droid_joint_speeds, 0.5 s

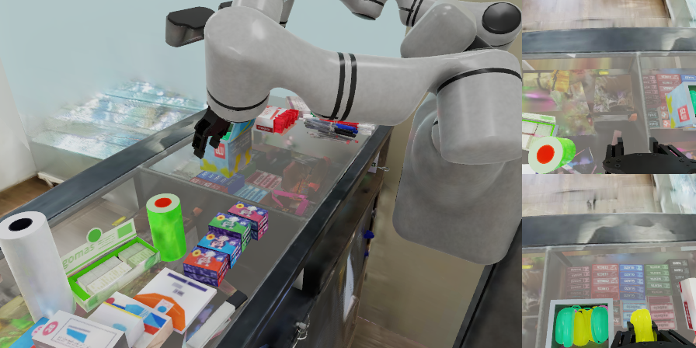R joints 95 81 -118 -56 -108 -98 232, 479 -76 127, 34 0 -94, -1 -100 0, 24. L joints -73 -66 102 97 102 109 -241, 407 174 143, 39 -1 -92, -2 -100 0, 41. Camera 9 683 463, 42 -75 -51, -87 -49 0

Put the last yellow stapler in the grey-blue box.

[0.00, 0.00, 0.00, 0.00, 0.00, 0.00, 0.00, 0.80, 0.06, 0.14, 0.03, 0.11, -0.13, -0.07, -0.04, 0.33]
